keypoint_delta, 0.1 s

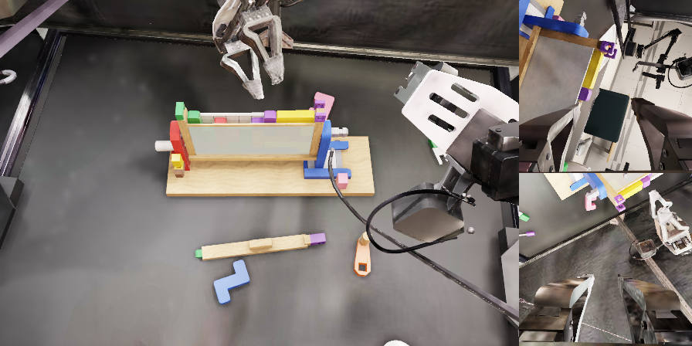R 173 399 288, -16 60 78, -86 -47 18, 27. L 4 503 371, 40 37 -84, 31 -92 -25, 57. Camera 699, -1 90 43, 100 1 0

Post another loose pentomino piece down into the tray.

R500500500496498501504502499 L501467473499548506477539530
